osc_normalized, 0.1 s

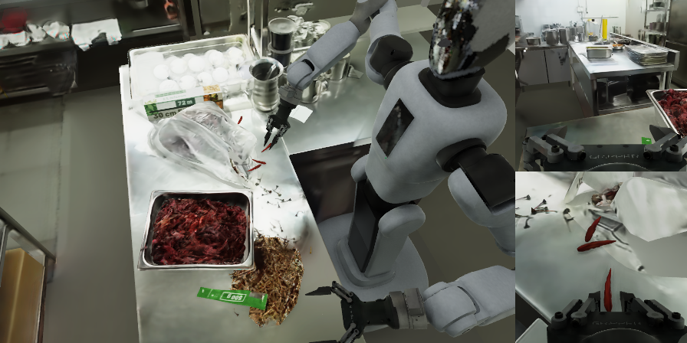R 303 -359 10, 52 39 -76, 60 -80 0, 24. L 424 339 250, 93 -25 -28, -27 -96 -1, 102. Camera 590 505 1091, -16 -56 -81, -96 26 1

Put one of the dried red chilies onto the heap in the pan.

[0.000, 0.000, 0.000, 0.000, 0.000, 0.000, 0.57, 0.000, 0.000, 0.000, 0.000, 0.000, 0.000, -1.00]
